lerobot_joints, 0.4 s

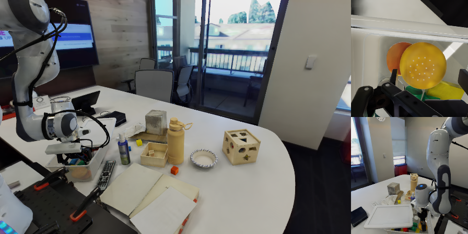R joints 31 40 0 -144 -13 179 5, 319 216 47, -8 -5 -100, -61 79 1, 85. Camera -8 -532 643, 78 45 -44, 49 -87 -1
{"j1.pos": 30.6, "j2.pos": 39.8, "j3.pos": 0.0, "j4.pos": -144.2, "j5.pos": -13.3, "j6.pos": 179.4, "j7.pos": 4.8, "grip.pos": 97}

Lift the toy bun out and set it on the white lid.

{"j1.pos": 30.0, "j2.pos": 44.6, "j3.pos": -0.3, "j4.pos": -142.1, "j5.pos": -14.2, "j6.pos": 182.5, "j7.pos": 3.4, "grip.pos": 97}
